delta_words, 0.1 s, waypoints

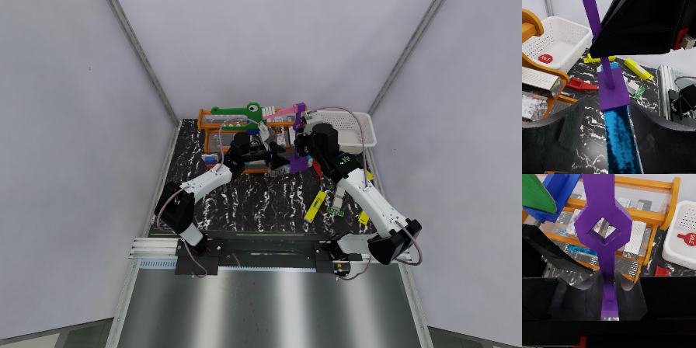R 137 638 502, -34 39 86, 94 6 35, 16. L 92 690 475, 98 5 21, 22 -19 -96, 63. Camera 975, -1 87 49, 100 1 0

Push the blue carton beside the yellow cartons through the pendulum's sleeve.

R right 11 up 27 away 8 tipaway 6 cw 3 tipleft 1 close 16 L left 7 down 52 near 9 tipnear 8 tipleft 6 open 1
